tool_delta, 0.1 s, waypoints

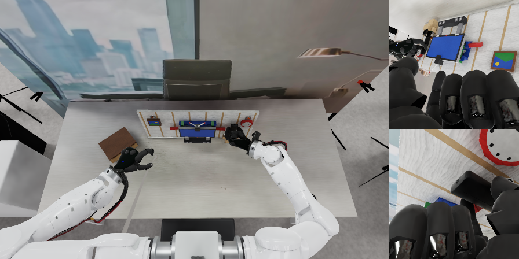R 178 1046 534, -1 32 95, 100 6 -1, 32, tips -21 -125 195, -12 -167 195, -19 -118 105, -9 -115 98, 5 -116 88. L -204 954 342, 85 52 6, 3 -15 99, 32, tips -23 135 201, -15 170 194, -13 122 113, 1 121 103, 13 122 91. Camera 1233, -1 89 45, 100 2 0

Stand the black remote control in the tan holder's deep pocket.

R490501503500500501468t500500500m500500500 L500500500500500500501t501500500i501499499r500500500l500500500
